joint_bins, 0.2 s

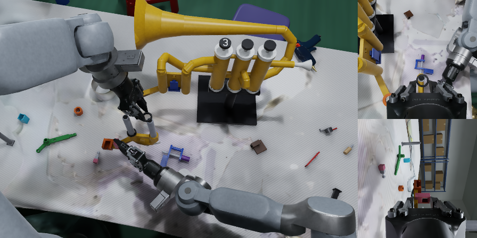R joints -23 81 -73 81 -37 -19 18, 382 319 125, 42 90 -9, 7 6 100, 35. L joints 105 54 -41 -99 -74 10 52, 435 227 273, -4 -32 -95, -99 -9 7, 29. Camera 95 58 1046, 41 9 -91, 21 -98 0

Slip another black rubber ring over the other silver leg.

128 128 128 128 128 128 128 0 131 128 127 128 128 128 126 0
